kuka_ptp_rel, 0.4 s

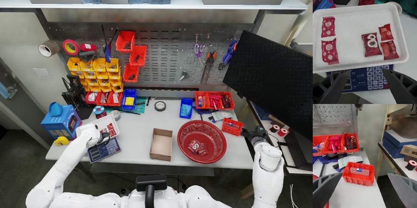R joints -143 -30 176 -104 74 59 4, 397 -638 260, 84 -28 -47, -32 -95 0, 77. L joints -22 -10 3 -114 -167 40 84, 447 350 165, 44 14 -89, 31 -95 0, 53. Camera -126 -18 1120, 67 -3 -74, -6 -100 -2

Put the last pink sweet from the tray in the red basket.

L: PTP_REL {A1 0.22, A2 0.50, A3 0.57, A4 13.32, A5 0.89, A6 4.75, A7 1.50}
L: GRIP(53.7)
